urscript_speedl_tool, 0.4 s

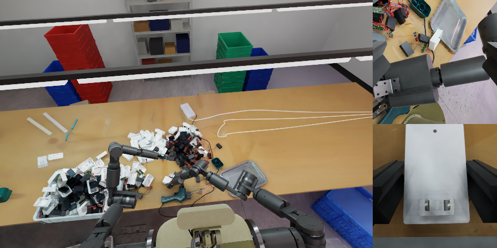R -159 1218 581, -52 82 24, 41 0 91, 50. L -129 941 595, 81 57 14, 56 -67 -48, 76. Camera 1245, -2 73 69, 100 3 0

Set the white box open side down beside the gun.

speedl(in_tool([-0.010, 0.000, 0.011, -0.02, 0.00, 0.00]), a=5) # right
rq_move(17) # right
speedl(in_tool([0.000, 0.000, 0.000, 0.00, 0.00, 0.00]), a=5) # left
rq_move(0) # left
